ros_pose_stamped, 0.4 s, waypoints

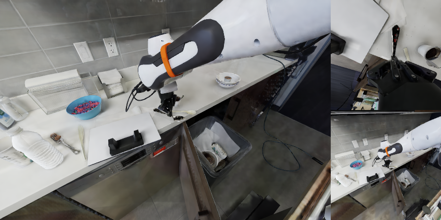R 633 229 36, -7 -6 -100, 43 -90 2, 8. Camera 245 466 451, 67 -37 -65, -52 -85 -5
pose: {position: {x: 0.6329, y: 0.2294, z: 0.0360}, orientation: {x: 0.975, y: 0.218, z: -0.042, w: 0.020}}
gripper: {position: 0.0079}

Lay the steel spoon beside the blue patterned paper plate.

pose: {position: {x: 0.6250, y: 0.2339, z: 0.0553}, orientation: {x: 0.974, y: 0.220, z: -0.051, w: 0.015}}
gripper: {position: 0.0001}
